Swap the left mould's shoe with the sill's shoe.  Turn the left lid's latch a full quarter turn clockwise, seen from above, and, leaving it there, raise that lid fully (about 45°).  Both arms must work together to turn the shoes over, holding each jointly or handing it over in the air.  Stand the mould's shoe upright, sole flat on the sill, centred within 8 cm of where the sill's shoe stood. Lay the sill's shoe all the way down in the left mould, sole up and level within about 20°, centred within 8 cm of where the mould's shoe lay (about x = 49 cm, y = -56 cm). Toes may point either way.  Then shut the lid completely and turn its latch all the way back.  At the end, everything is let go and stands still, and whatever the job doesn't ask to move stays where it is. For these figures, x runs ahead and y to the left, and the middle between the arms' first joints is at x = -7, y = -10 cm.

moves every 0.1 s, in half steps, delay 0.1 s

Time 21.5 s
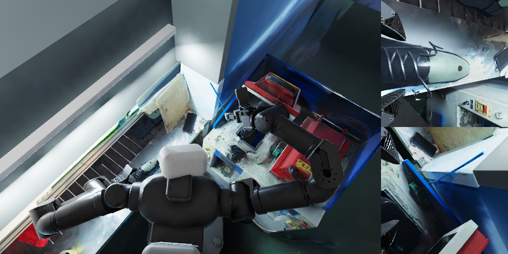C562 R563741403504575565597482515093e610666299 L426838341541576550578500437083e367724261

R574608499515554509500 L473508474
R572610500515554509500 L479508485
R572614498513554509500 L490510494
R574614497513554509500 L496512501
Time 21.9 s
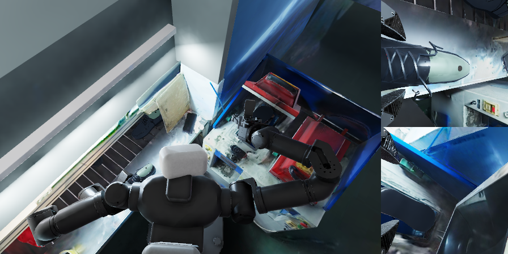C562 R580759406528566570595489472093e617681305 L420841333540576551578500437083e368722256

R572614498513554509500 L501512510
R575612501514554507500 L504512515
R541574498505530503500 L502506514504502499490
R508538492496506501500 L500500508
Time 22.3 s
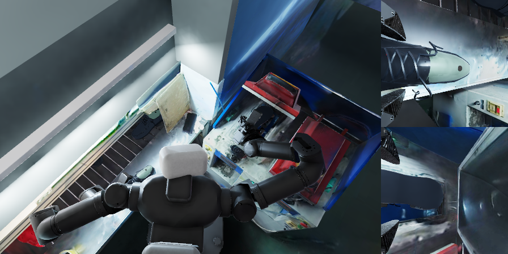C562 R594776408548560564580500440093e615692318 L420845332540576550578500437083e368724256

L494502502501502502490
Re494492508 L494504500
Re494492508 L494504500
L494502500
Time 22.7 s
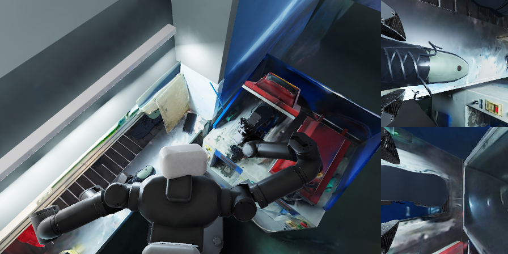C562 R595781407550562561578500437093e614693321 L420845333541576551578500437083e368724257

L494502500
L494504500
L494504502
L494502502
L494502502
L494504502
L494504502
L494502502
L494502502
L494502502
L494504502
R502516516498506501500 L494504502499500502514
R506534530494510502500 L494502502499500502511
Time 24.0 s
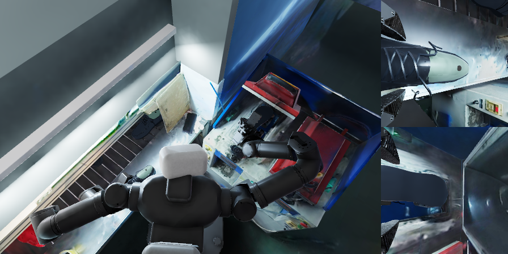C562 R595781407550562561577500437093e613693322 L420845333541576551578500437083e368724257

R506542538494510502500 L494502502499500502509
R508542537494512502500 L499498504501500502505
R509540533494510502500 L498476501
R509536533496508501500 L493456496
